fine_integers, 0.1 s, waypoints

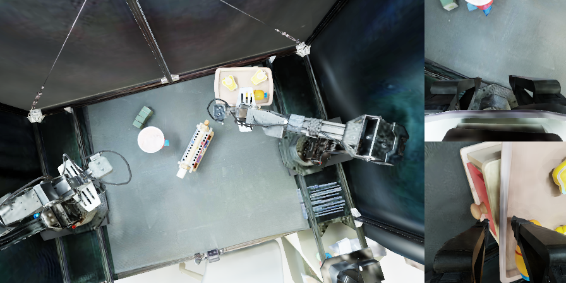R 221 -255 128, 36 -8 -93, 91 -22 37, 20. L 74 279 253, 4 -9 -99, -92 -39 0, 39. Camera 41 -83 1002, 9 -3 -100, -25 -97 0
22105,-25543,12791,22195,17546,3345,2014,7430,27917,25307,25714,-17030,1360,3928

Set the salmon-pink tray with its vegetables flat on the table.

22055,-25737,12791,22198,17530,3326,0,7434,27919,25321,25754,-17034,1347,3968
